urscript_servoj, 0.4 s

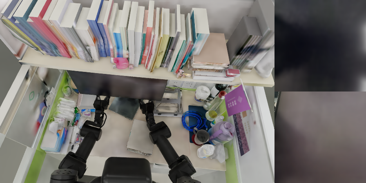R joints -25 -11 40 -64 -25 -8 -15, 626 -57 126, 96 25 -13, 25 -97 0, 52. L joints -21 14 -23 -56 19 -22 11, 635 232 125, 100 -1 -1, -1 -100 0, 52. Camera 26 -26 1264, 49 2 -87, 8 -100 2
servoj([-0.4408, -0.1891, 0.6920, -1.1188, -0.4334, -0.1427, -0.2642]) # right
rq_move(131) # right
servoj([-0.3675, 0.2489, -0.3966, -0.9811, 0.3397, -0.3762, 0.1845]) # left
rq_move(130) # left

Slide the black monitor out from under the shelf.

servoj([-0.4681, -0.2281, 0.7670, -1.1259, -0.4852, -0.1820, -0.3057]) # right
servoj([-0.4318, 0.2591, -0.4851, -0.8647, 0.3926, -0.5125, 0.2070]) # left
